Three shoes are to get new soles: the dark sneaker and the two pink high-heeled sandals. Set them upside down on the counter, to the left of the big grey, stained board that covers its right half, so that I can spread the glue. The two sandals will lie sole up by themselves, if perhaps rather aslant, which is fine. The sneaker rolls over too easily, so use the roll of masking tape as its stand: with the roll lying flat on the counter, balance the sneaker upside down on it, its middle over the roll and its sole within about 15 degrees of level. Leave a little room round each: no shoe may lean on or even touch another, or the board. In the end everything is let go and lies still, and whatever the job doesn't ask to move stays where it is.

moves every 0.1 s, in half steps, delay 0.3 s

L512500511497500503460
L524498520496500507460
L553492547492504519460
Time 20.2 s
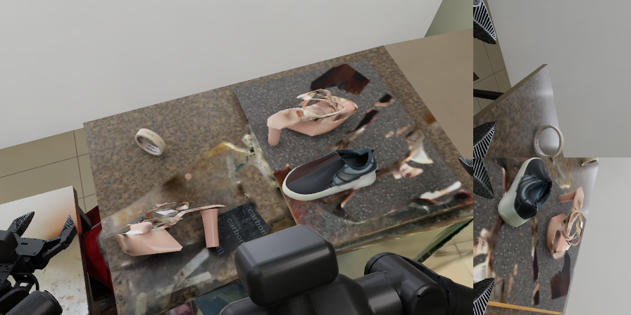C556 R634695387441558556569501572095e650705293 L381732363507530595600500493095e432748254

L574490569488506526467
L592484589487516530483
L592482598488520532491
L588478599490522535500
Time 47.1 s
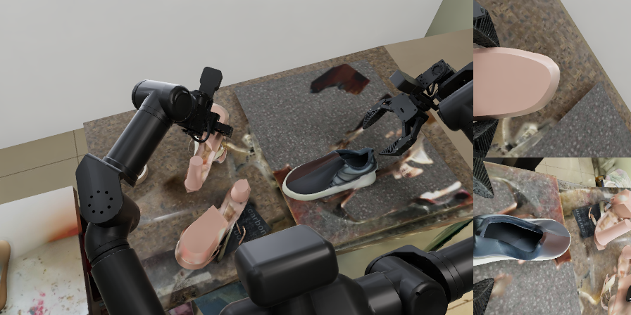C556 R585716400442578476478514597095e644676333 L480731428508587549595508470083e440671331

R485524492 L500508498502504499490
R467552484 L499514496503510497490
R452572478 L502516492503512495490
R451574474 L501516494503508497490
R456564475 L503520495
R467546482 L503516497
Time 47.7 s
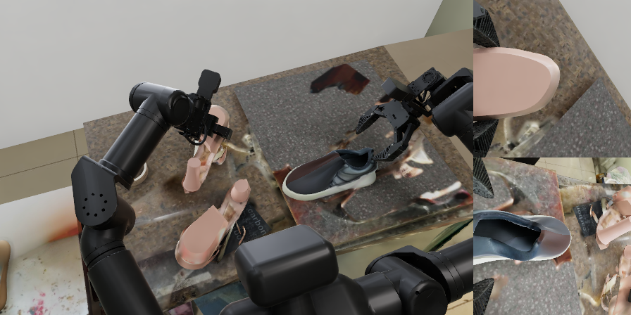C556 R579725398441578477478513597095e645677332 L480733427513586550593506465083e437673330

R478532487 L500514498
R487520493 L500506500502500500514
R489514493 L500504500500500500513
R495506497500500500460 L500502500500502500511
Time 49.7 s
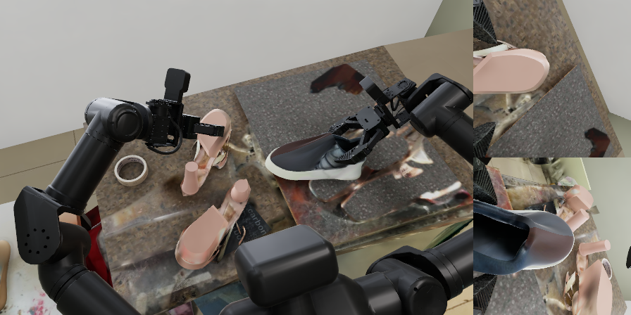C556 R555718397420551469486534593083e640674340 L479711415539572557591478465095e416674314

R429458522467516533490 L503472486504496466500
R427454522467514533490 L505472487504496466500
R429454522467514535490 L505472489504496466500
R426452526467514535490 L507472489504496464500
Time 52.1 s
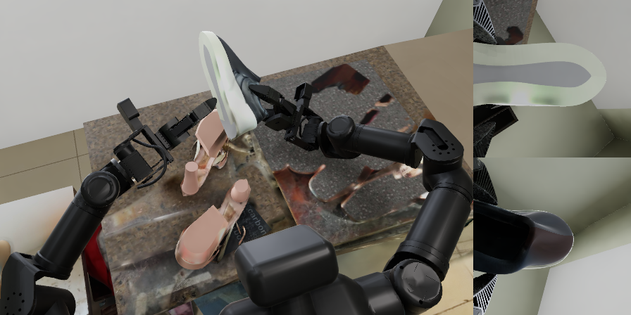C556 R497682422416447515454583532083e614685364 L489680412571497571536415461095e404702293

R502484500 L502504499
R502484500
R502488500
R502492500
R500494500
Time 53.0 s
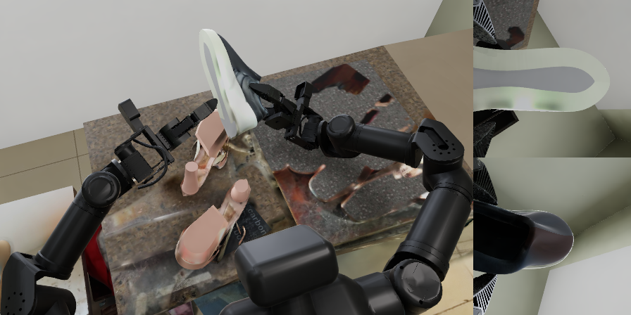C556 R497680422417446514453582532083e614684364 L489681412571497570535415461095e405702294

L515504516
L524502528
L527498533
R500500502 L524496528
L519496523
Re505514497 L516496520
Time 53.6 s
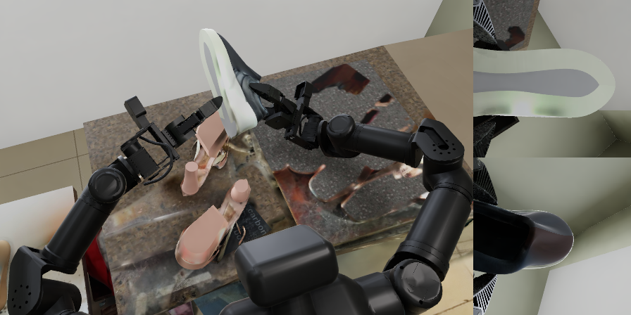C556 R497680422417446514453582532083e614685364 L494682416571498570535415462095e407703298

R500500500e505514497 L516498520
L512500517
R500506500 L509502514
L502500509
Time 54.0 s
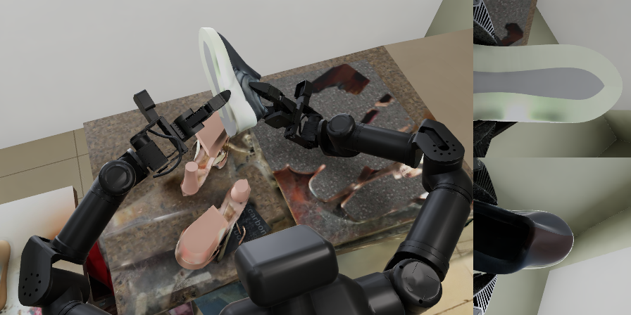C556 R497679422417446514452582533083e614685364 L498681420571497570535415461095e410703303

L499500506
L497500503
L497500503
L497500503
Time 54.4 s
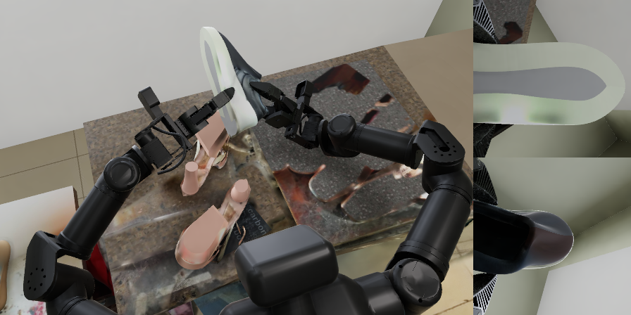C556 R497680423417446514453582533083e614686363 L499682421571497570535415461095e411704305

L497498503
hold
Le504508501
Le504508501
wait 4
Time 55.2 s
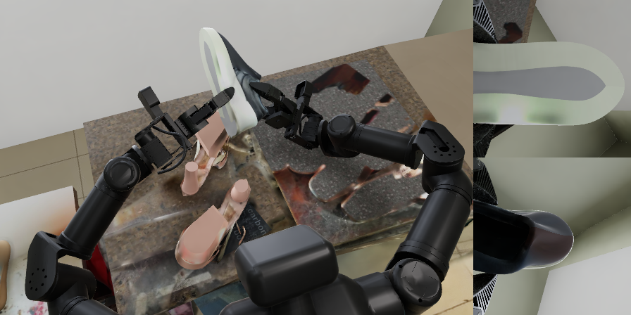C556 R497680422417446514453582533083e614686363 L499682422571498570535415461095e411704305

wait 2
L500500500500500498460
L500500500500500498460
R500502500 L500500500500500500460
R500504500 L500496500500500500460
R500508500500500500514 L500494500500500500460
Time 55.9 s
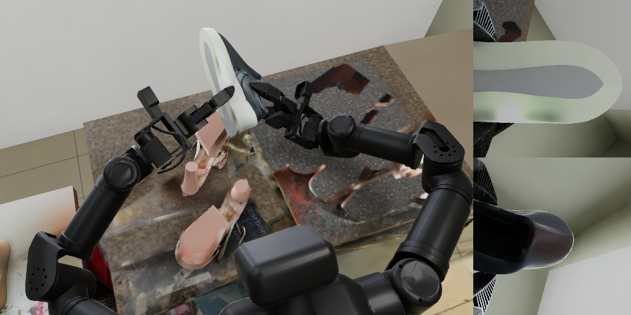C556 R497680423417446514453582532083e614686363 L499681422571497570535415461092e412704305

R500510500500500500512 L500492500
R500510500500500500511 L500490500
R500512502500502498506e503514497 L498488501
R508518500e510516494 L500486500
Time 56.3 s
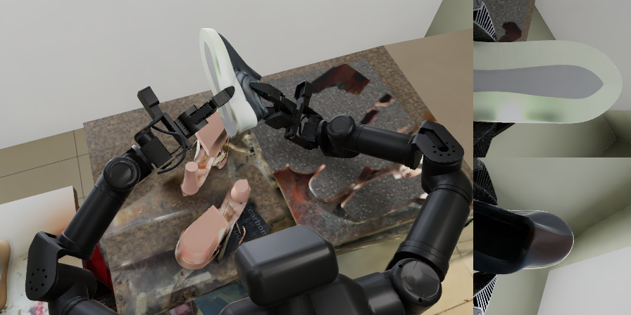C556 R497680422417445514452581533088e614687363 L499682422571498570535415462092e412704305

R518526500 L500486498
R546544496 L500486498
R568560489 L500486500
R578566492497498485500 L488488499499500504490
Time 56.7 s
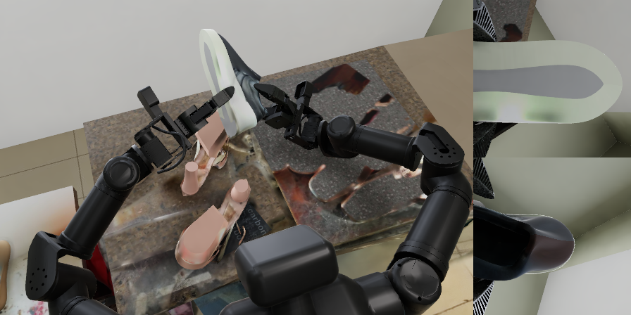C556 R499681422418445514452581534095e616688362 L499682422571498571536415462092e412704305

R572560492498496473500 L474490496498498510490
R551532502500500475500 L439494496493494521490
R530514505500500484500 L413500496486494532490
R511510498500498490500 L390500497485490538490
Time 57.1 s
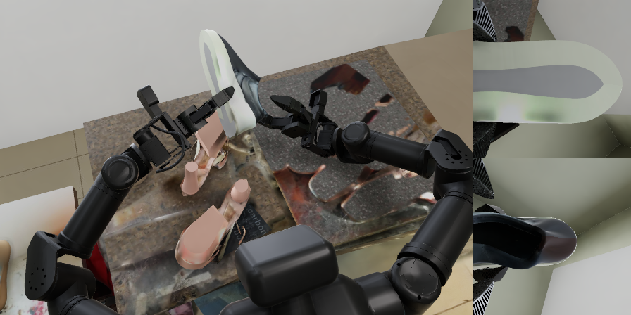C556 R512690419413452511457585532095e622688358 L497683422571503571539415464092e410701304

R506510501 L382498495485488540490
R501512502 L383508491484490541490
R500512500 L385512491484490541490e500450502
R500512500 L388520488483488539490e503458505
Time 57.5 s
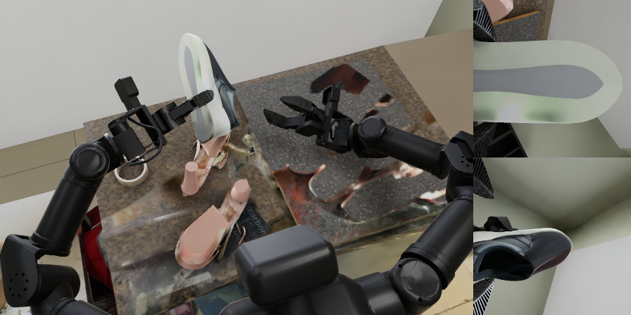C556 R515690419410458510463587533095e626686355 L477689420562531572563425478092e407692302

R500512500 L395522483481488537490
R500512500 L403530475479490538490
R500512500 L406536472476490540490
R500512500 L411542467476492540490
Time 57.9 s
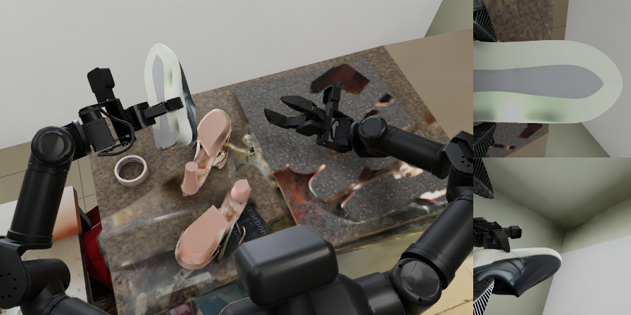C556 R515690419410458510463587533095e626686355 L453697417543558569584446494092e406682302

R500512500 L417544462476492540490
R500512500 L422550457474494539490
R500510500 L429554454472496539490
R500506500 L443554462476496533490
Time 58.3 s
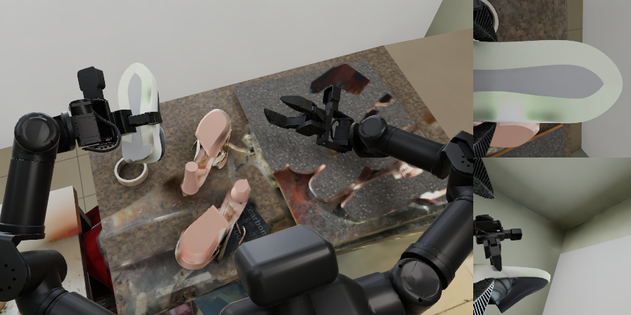C556 R515691419410458511463587533095e626686355 L434708409517580558596474508092e408675304

L454554469481498526490
L476542480488500516490
L490530491494500507490
L500512498
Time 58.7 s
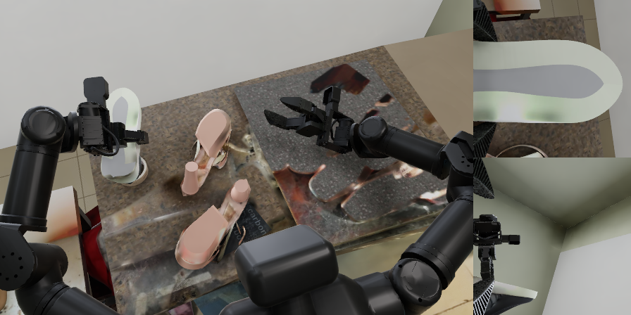C556 R515692419410459511464587533095e626686355 L421721401495590542599499513092e409673305

hold
L501494502
L501494502
L501494502
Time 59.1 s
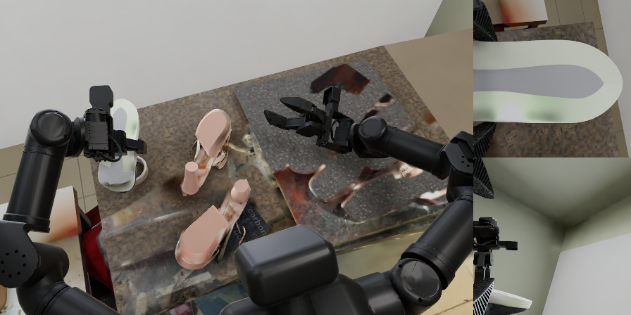C556 R515692419410459511464587533095e626686355 L420725399492591540599503512092e409674305

L501494502
L501494502
L501494502
L500496500
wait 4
L502506500
L504516501
L502530499500500498490
L502536499
L500534498
L502528499
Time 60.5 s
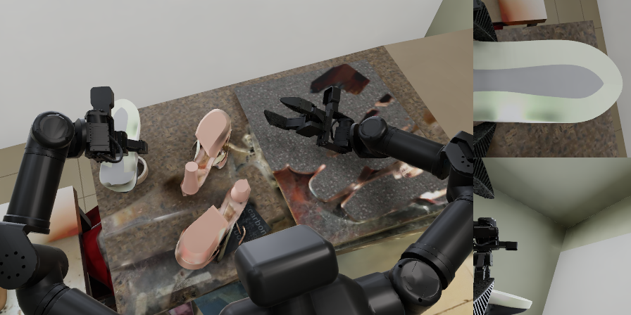C556 R515692419409459511464587533095e626686355 L420727400493591541599502513092e409675305

L500520498
L500516500
L500508500e497492495
Le499490496
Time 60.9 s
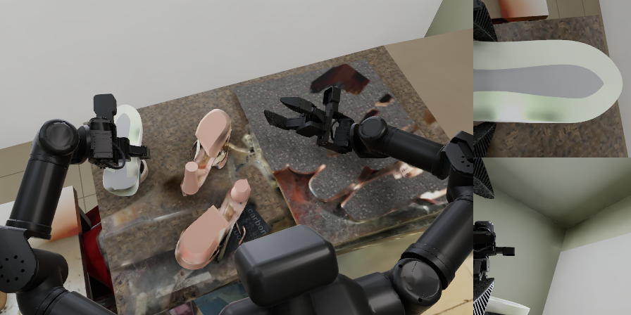C556 R515692419409459511464588533095e626686355 L420733399493591540599502513092e408678304

L496498499
hold
hold
hold
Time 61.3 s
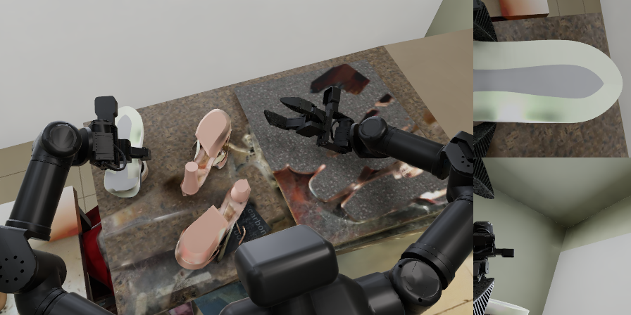C556 R515692419409459511464588533095e626686355 L421734400494591541599501513092e407677303

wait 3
L498504500
L498504500
L500506500
L500508500
L500506500500500500514
hold
L500500500
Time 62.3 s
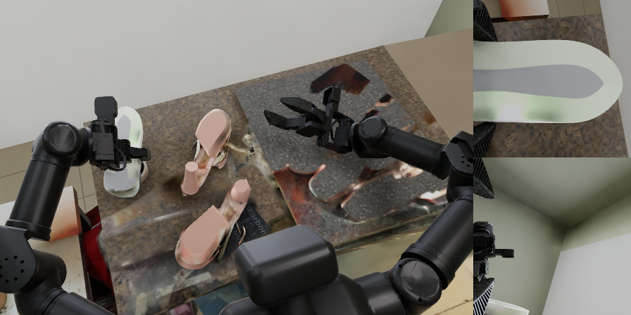C556 R515692419409459511464588533095e626686355 L420735400493591540599502513092e407678303

hold
L499498494
L500490490e496484493
L501478488e496478489
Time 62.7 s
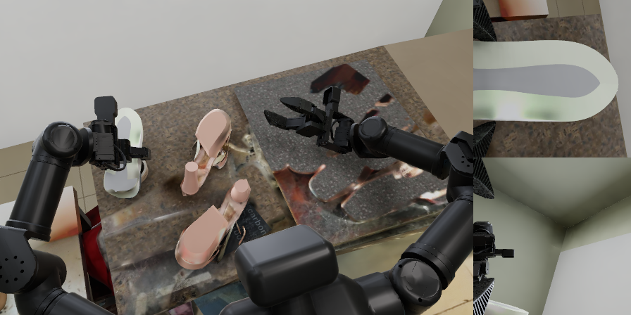C556 R515692419409459511464588533095e626686355 L420734400493591541599502513095e407677303

L499472485
L500464482
L501458478
L502450476500502498500
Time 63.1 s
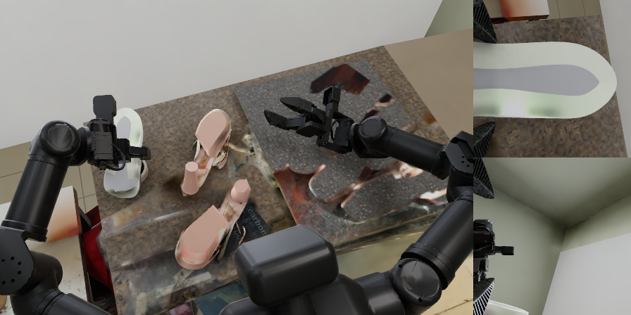C556 R515692419409459511464588533095e626686355 L421730398493591541599501513095e407674301

L502446474503502497500
L499458479
L499472485502502499500
L500490492
